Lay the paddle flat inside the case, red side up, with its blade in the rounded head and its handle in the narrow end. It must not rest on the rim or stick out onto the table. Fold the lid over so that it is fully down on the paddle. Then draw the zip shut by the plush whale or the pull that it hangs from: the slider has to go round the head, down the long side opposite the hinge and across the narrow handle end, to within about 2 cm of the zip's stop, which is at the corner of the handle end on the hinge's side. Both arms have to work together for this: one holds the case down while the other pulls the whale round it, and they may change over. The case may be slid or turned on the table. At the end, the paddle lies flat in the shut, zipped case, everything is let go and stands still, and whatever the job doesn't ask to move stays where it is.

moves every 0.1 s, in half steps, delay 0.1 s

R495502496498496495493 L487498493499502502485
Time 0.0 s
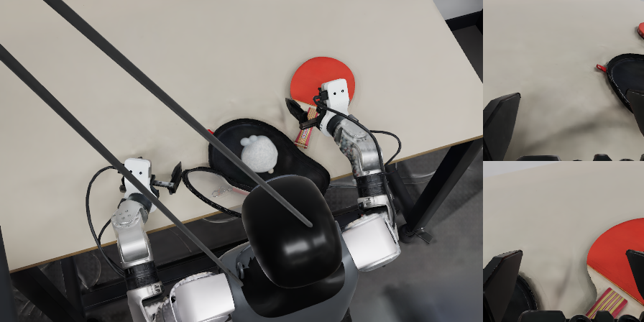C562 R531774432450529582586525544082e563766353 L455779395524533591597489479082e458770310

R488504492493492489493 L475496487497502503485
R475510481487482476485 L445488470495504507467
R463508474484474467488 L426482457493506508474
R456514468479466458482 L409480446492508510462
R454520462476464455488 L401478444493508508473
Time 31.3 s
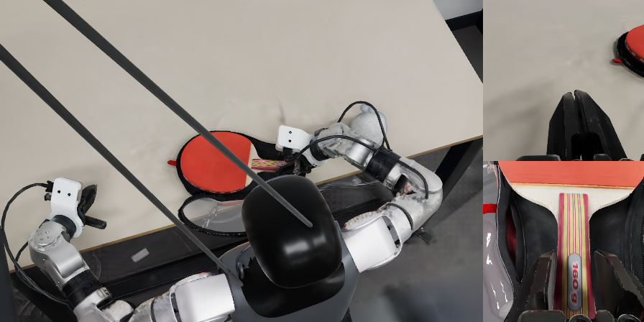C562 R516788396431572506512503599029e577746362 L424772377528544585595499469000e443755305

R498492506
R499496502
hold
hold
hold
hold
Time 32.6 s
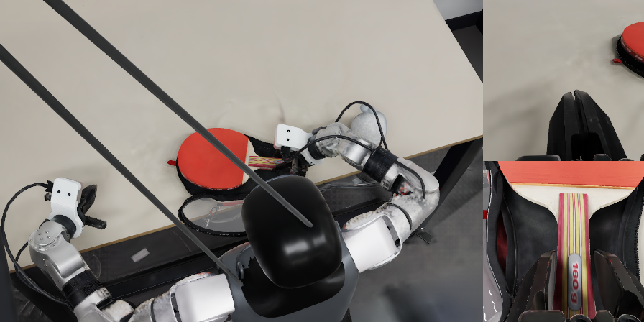C562 R515790398430571508512501599029e576748363 L424772377528544585595499469000e443755305

R503520499
R501520498500496500490
R499522496
R501522496
R502520494
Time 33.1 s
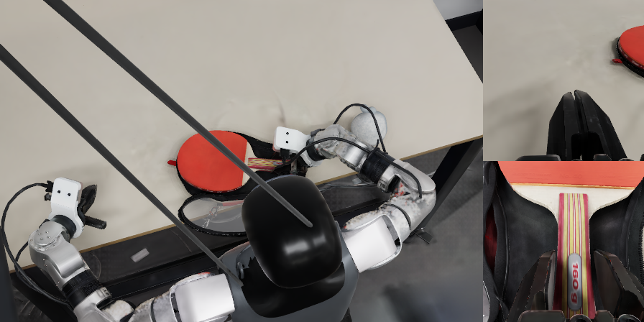C562 R514792399429570507510500599029e575749363 L424772377528544585595499469000e443755305

R504520495
R505518493
R507516492
R507516492495500496490
R507516492495500496490
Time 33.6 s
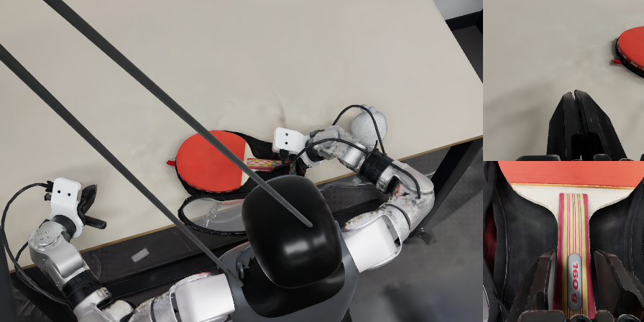C562 R514793399429570507510499600029e575750363 L424772377528544585595499469000e443755305

R507514492495500496490
R507514492496500494490
R507514492
R506514494
R505510493
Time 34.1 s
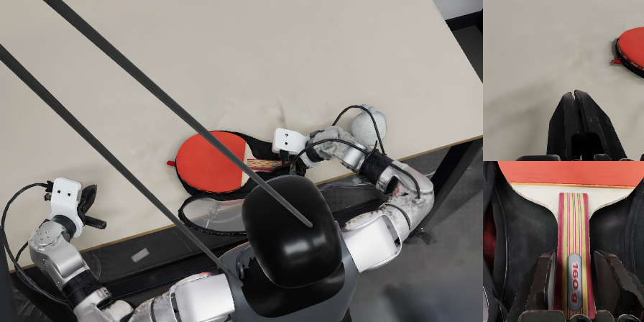C562 R514794398429570507509500600029e574750363 L424772377528544585595499469000e443755305

R503506497
R503504497
R503502499
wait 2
L508504494500502500500
L516506491500506500500
R503498499500500500521 L537512479500512500500
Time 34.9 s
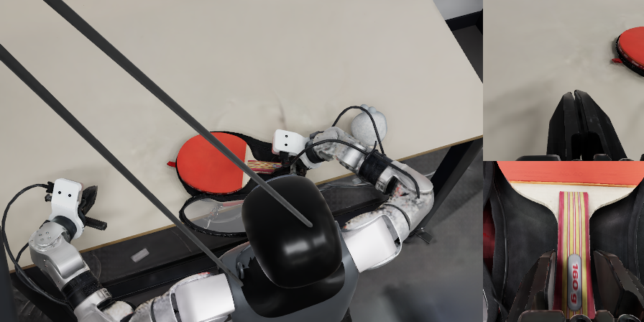C562 R514795398430571506509500600028e575750362 L424773376528545585595499469000e444756304

R505494498500500500521 L552516472502518501500
R517472500502500501517 L566520464504522499500
R530448506 L570514465507524498500
R517450506504500506500 L548504479507516498500
R520448505505498510516 L543502481507514498500
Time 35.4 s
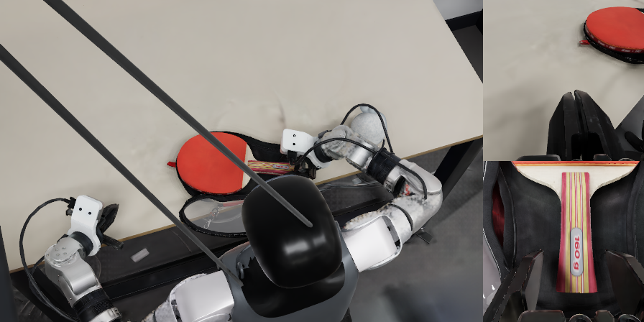C562 R520792397433574505510502599048e578747361 L435779369539546580590499457000e447759296

R538448507505496510516 L544506477507514498500
R549440511507496509509 L549510475505516498500
R547446510507494509516 L548508477505516498500
R550454514507494509515 L547510476505516498500
R552462516507494509508 L545512476503514497500
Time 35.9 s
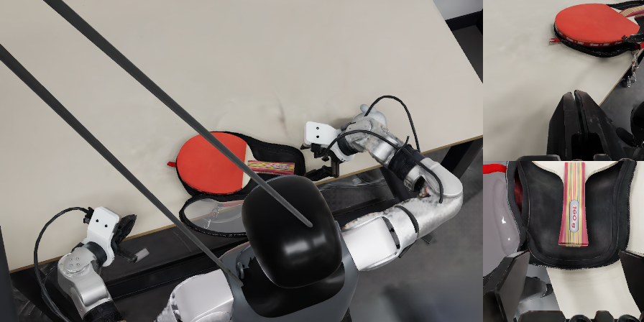C562 R532785396432574502507504600073e584740358 L444781364547543577585499448000e451760291

R539468516507496509500 L535510480503512499500
R526472518508498507500 L534510482503510499500
R517476517508498507500 L534512482503510499500
R514478514509500505500 L532512482501510498500
R514480514509500505500 L526510486500510500500
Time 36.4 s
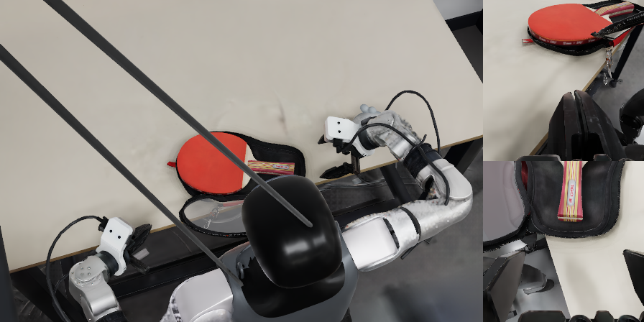C562 R540782397431572500504504600077e587737355 L452783360553541574581499442000e454761288

R508480513507500505500 L522508486500508500500
R504482514507500505500 L519508490
R502484513507500505500 L519508490501504498500
R499484515509500505500 L519508490501504498500
R497484514509502505500 L519508490499506497500
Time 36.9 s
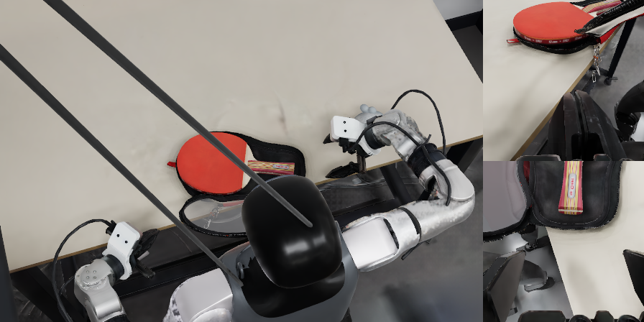C562 R542782397431573499504505600077e587736355 L455784358556541572579500438000e455762286

R495484513509502505500 L516508491
R495484513507502505500 L513506494
R493484513509500505500 L508504494
R496488511507500505500 L508504496
R497492508 L506504496
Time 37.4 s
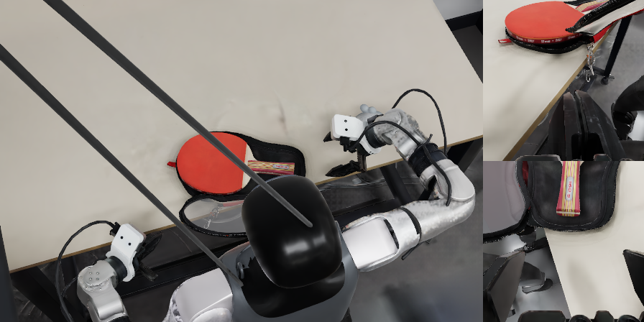C562 R542781398430571501504503600077e587736355 L457785357558541571577500437000e456762285

R501496504 L506504496
L506504496
L505502498
hold
hold
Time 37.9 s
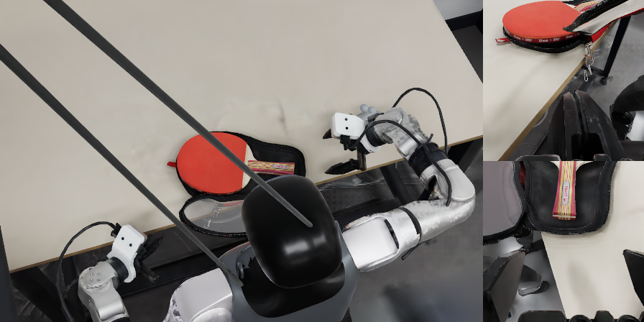C562 R542780398429571502504501600077e587736355 L458785356558541570577499436000e456762285

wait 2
R485504499500502500493
R469510498500502500493
R443516495498504499482
R427524491498504499485
R431526491499504497492
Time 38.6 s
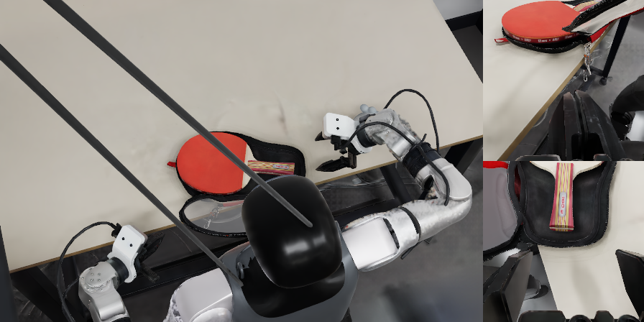C562 R536781399429570504507501600062e586738356 L458785356559540570577499436000e456762285

R433532491499504497492
R430534494499504497493
R436532494
R449540495
R457542495
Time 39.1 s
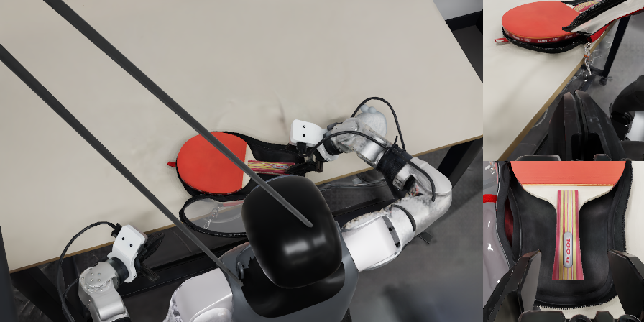C562 R521786398429570506510502599051e580745360 L458785356559540570577499436000e456762285

R468536499
R481536500
R487532500
R490524499
R492516497503498499477
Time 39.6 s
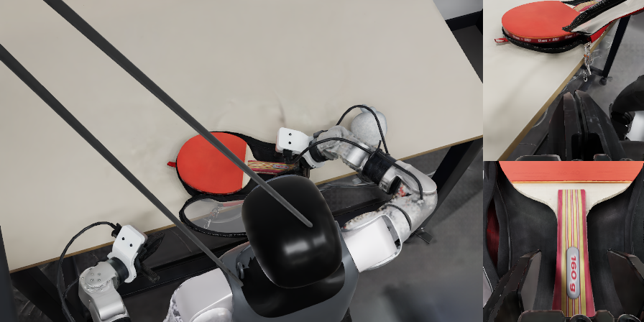C562 R516794398429571506511502599051e576749362 L458785356559540570577499436000e456762285

R493512495501498498477
R493508495501498498466
R494506494501498498477
R496504494501498498479
R496504494501498498479
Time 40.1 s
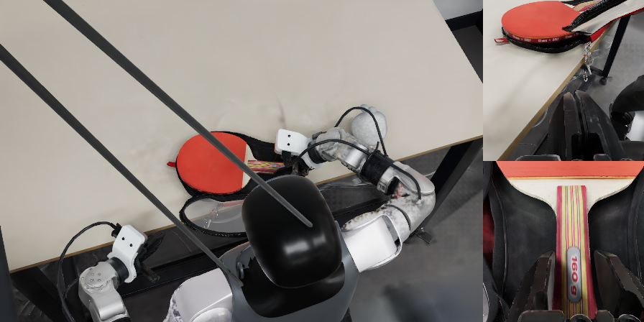C562 R515795398430571507511501599029e575750362 L458785356559540570577499436000e456762285

R496504494500498500479
R496504494
R496502494
R498500495
R499496496
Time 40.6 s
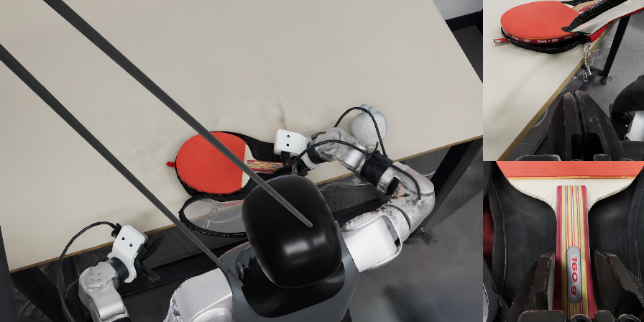C562 R515795398430571507511501599029e575750362 L458785356559540570577499436000e456762285

R503494497498496499490
R506492496500494500490
R511492498500492500490
R513494500500492500490
R508498501499494502490
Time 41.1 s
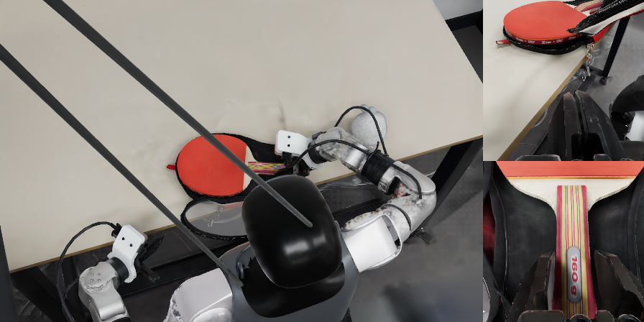C562 R516795397430572505508501600029e575749362 L458785356559541570577499436000e456762285

R505500504
R504500506
R502502505
R503502503
R503502503
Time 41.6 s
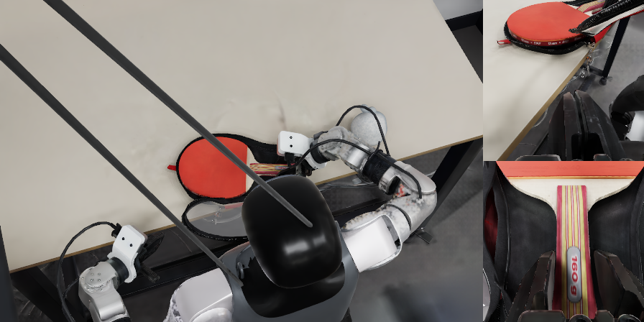C562 R517795397430571503505501600029e575749362 L458785356559541570577499436000e456762285

hold
hold
hold
hold
hold
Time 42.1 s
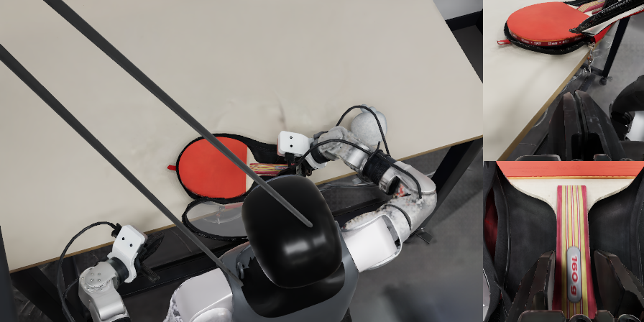C562 R517795397429571503505501600029e575749362 L458785356559541570577499436000e456762285

hold
hold
hold
hold
hold
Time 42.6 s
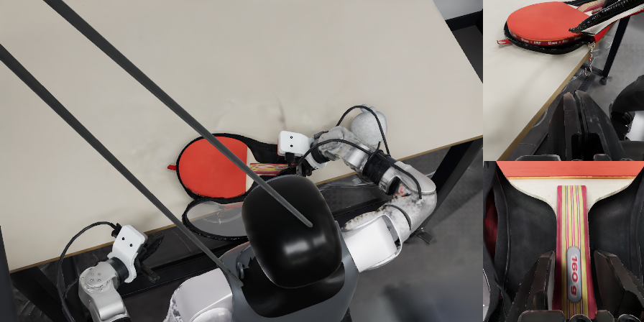C562 R517795397429571503505501600029e575750362 L458785356559541570577499436000e456762285

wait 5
R500502500
R501504503
R502506505500504500490
R505504510500508500490 L498500506
R507504515501512498490 L499500510
R509504518501514498490 L497500514
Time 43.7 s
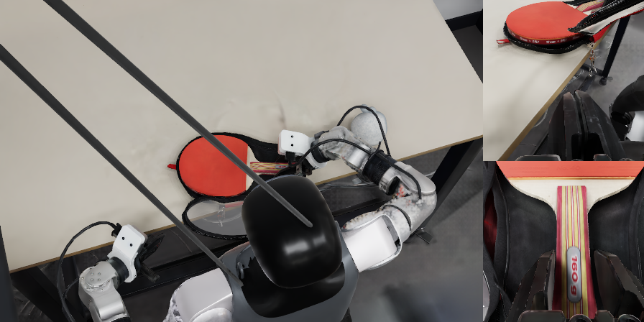C562 R517795398429570504507501600029e575750362 L458785357559540570577499436000e456762285

R509506518501514498490 L496502518
R508506513498510499490 L495502520
R507506509499508497490 L496502518
R506506508501506498490 L497502514
R505506504 L497502514
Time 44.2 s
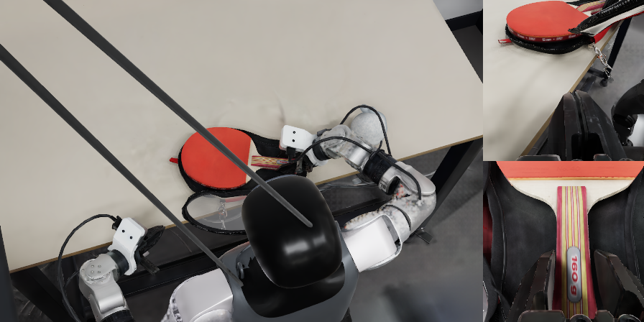C562 R518795401429570509513501599029e575750362 L458785360559540570577499436000e455763288

R504504501 L497502516
R504504501 L495500513
R504504499 L497500509
R504506499 L497500508
R504506499 L497500508
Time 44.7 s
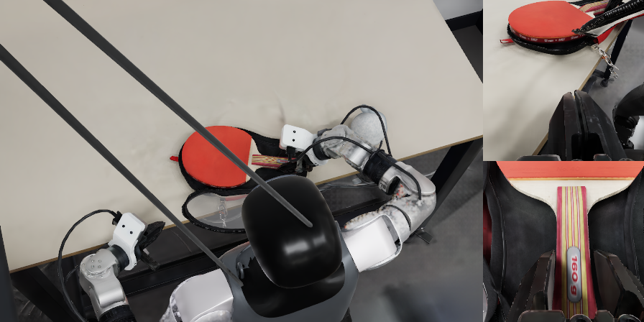C562 R518795401429570510515500599029e575750362 L458785362559540570577498436000e454763290

R504506499 L496500505
R503504499 L497500503
R504504499
R503504499
R504504499
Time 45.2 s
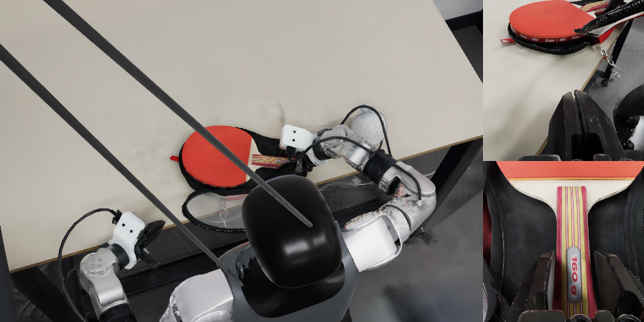C562 R518795401429570510515500599029e575750362 L457785363559540570577498436000e454763291

R504504499
R504506499
R503504499
R503504499
R503504499
R504506499
R504504499
R502504501
R500504500499504497490
R499504502499506497490
R497504503499508497490
R495504502499510497490
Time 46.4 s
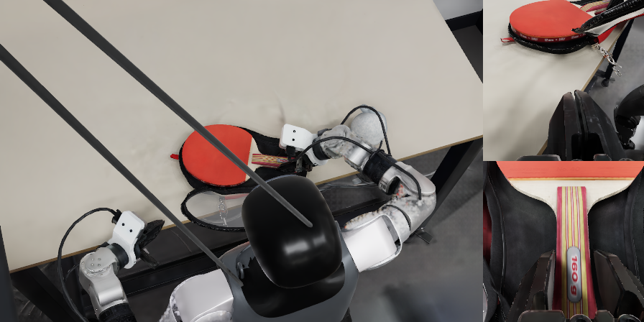C562 R518795402430570512517500599029e575750362 L457785363559541570577499436000e454763291

R493504502498510499490
R494504500498508499490
R494504498
R495500496
R496498494
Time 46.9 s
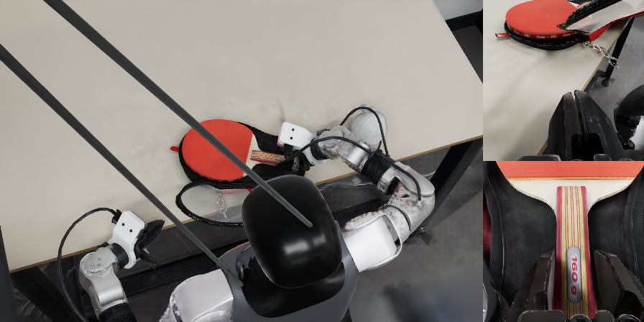C562 R517795403431570516523500597029e575750362 L457785363559541570577499436000e454763291

R498496493498496499490
R502494494498494499490
R505494493497490501490
R506494494498486499490
R504496495499488502490
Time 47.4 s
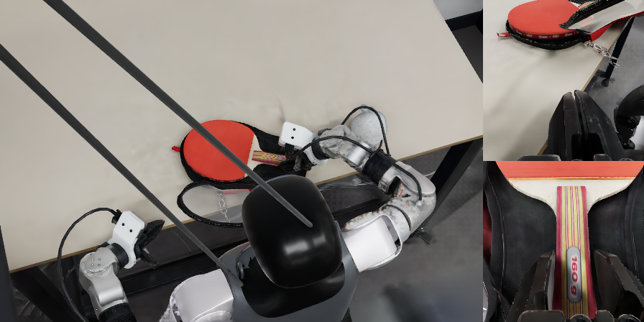C562 R518795403431571515522501598029e575750362 L457785363559541570577499436000e454763291

R501500496502488501490
R499500497502492501490
R499502497
R499502497
R498500495
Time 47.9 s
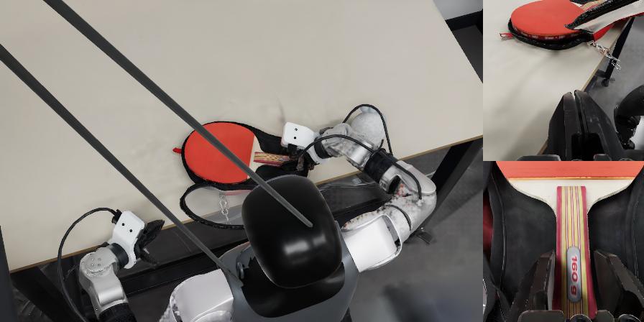C562 R519795403430571512517501599029e575750362 L457785363559541570577499436000e454763291

R498500495
R498500495
R497500497
hold
hold
hold
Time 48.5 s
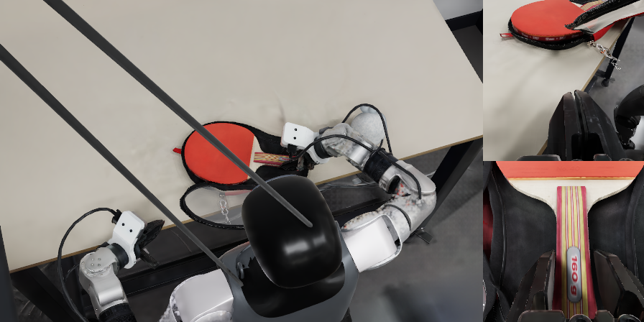C562 R519795403431571512516500599029e575749362 L457785363559541570577499436000e454763291

hold
R499500497
R501502498
R501502498499498502507
hold
R503498497497498501520
R508492496498498499520
R520470498500500500512
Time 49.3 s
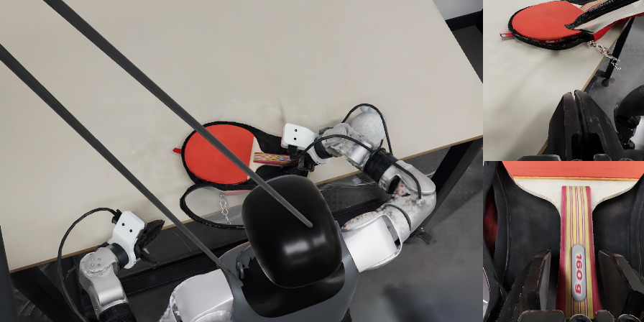C562 R519795402430571509514501599041e576749362 L457785363559541570577499436000e454763291

R534450501
R551430501502500505517
R557418501503494510517
R558434504504492508523
R542448506505490510516
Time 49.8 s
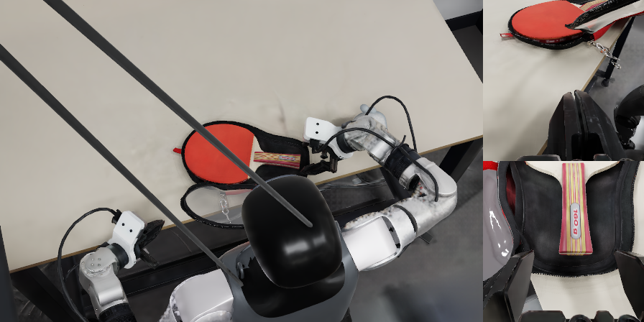C562 R532787401433574508515503599066e582742359 L457785363559541570577499436000e454763291

R533464508506494508508
R530468511508496507500
R524472511506496506500
R515474512506498506500
R515478512506498506500
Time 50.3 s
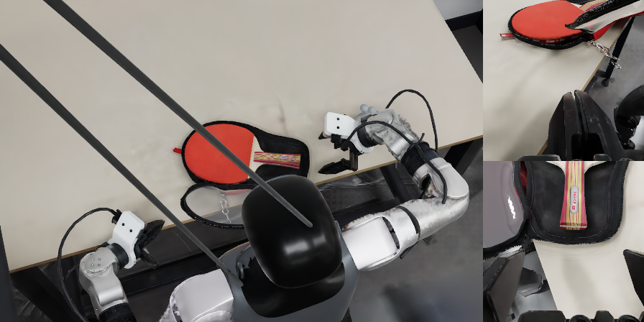C562 R540783400431573505510503599078e586738356 L457785363559541570577499436000e454763291

R514478509507498505500
R514478509507498505500
R514478509505500504500
R513480511505500504500
R509480512507500505500
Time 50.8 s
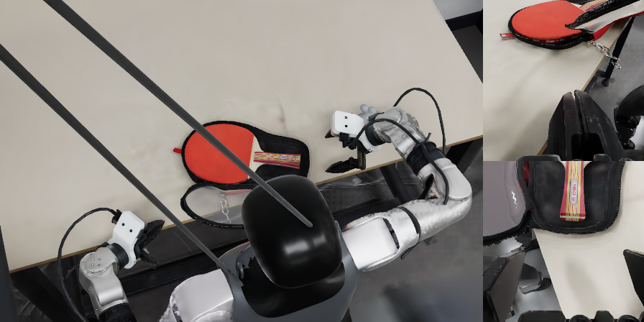C562 R543782400431572504509503600078e586737356 L457785363559541570577499436000e454763291

R505482510507500505500
R501484509507500505500
R499484510505500504500
R499484510505500504500
R499484510505500504500
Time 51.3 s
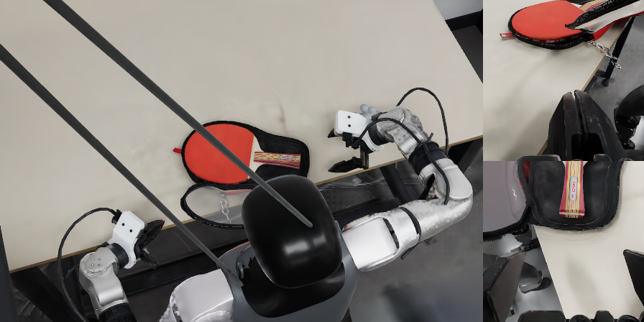C562 R545782400431572504509503600078e587737355 L457785363559541570577499436000e454763291

R497486508505500504500
R498490506
R499494504
hold
hold
